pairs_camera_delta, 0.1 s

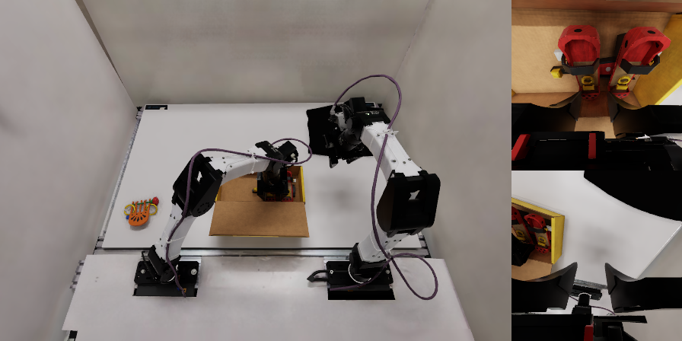R 285 -33 945, -8 24 97, 97 -22 13, 55. L 55 95 1016, 5 41 91, 100 0 -5, 55. Camera 946, -2 -54 -84

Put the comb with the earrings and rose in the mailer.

R: position x=+0 y=+0 z=+0 rotation rx=+0.1 ry=+0.0 rz=+0.0 grip=-1 | L: position x=-13 y=-32 z=-56 rotation rx=+5.0 ry=+4.7 rz=-3.7 grip=-1
